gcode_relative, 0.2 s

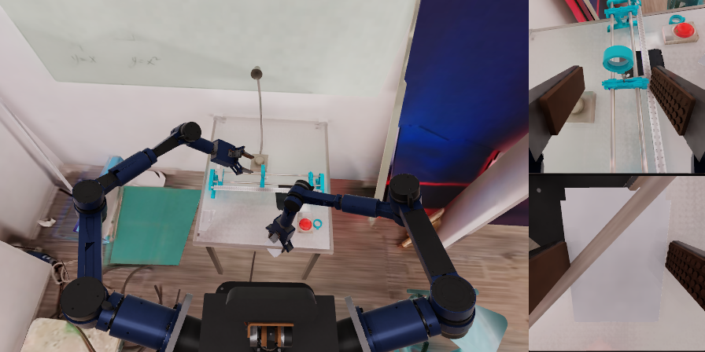R 341 -43 4, -12 13 -99, 74 67 0, 75. L 607 72 212, 8 -73 -68, -99 4 -16, 57. Camera -89 18 1334, 50 0 -87, 1 -100 1

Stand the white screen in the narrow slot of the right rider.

T1 G91 G1 X0.1 Y0.0 Z0.3 A0.0 B0.0 C0.0 S68.3
T2 G91 G1 X0.0 Y0.0 Z0.0 A0.0 B0.0 C0.0 S57.8
